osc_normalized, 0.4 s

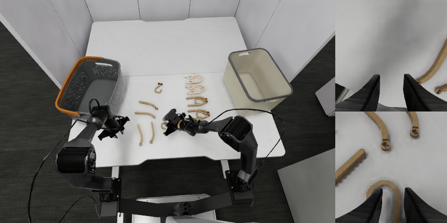R 330 16 42, 48 50 -72, 71 -70 -1, 26. L 250 272 111, -3 -7 -100, 57 -82 4, 28. Camera -117 46 993, 48 -3 -88, -6 -100 0

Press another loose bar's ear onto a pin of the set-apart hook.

[-0.021, 0.096, 0.052, -0.280, -0.151, 0.315, 0.47, 0.000, 0.000, 0.000, 0.000, 0.000, 0.000, 0.44]
